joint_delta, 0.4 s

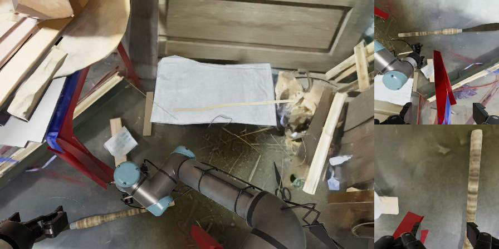R joints 133 -35 70 -135 -85 -51, 493 286 153, 7 19 -98, -99 -6 -8, 71. L joints 58 -129 111 -98 -76 -27, 363 391 641, 50 -2 -87, 2 100 -1, 88. Camera 239 86 1311, 38 -7 -92, -17 -99 0

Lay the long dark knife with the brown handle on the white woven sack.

R621580430474481619499
